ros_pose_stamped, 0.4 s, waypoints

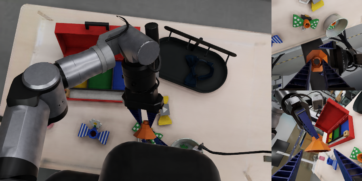R 187 -26 180, 73 69 0, 30 -32 -90, 81. L 230 -9 191, -60 -22 -77, -7 -94 32, 29. Camera 137 10 1222, 18 2 -98, 14 -99 0
right_pose: {position: {x: 0.1867, y: -0.0257, z: 0.1801}, orientation: {x: -0.694, y: 0.128, z: -0.420, w: 0.571}}
right_gripper: {position: 0.0811}
left_pose: {position: {x: 0.2304, y: -0.0086, z: 0.1913}, orientation: {x: 0.936, y: -0.084, z: -0.309, w: 0.144}}
left_gripper: {position: 0.0286}

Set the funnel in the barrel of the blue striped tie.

right_pose: {position: {x: 0.1929, y: -0.0225, z: 0.1815}, orientation: {x: -0.694, y: 0.129, z: -0.420, w: 0.570}}
right_gripper: {position: 0.0781}
left_gripper: {position: 0.0000}
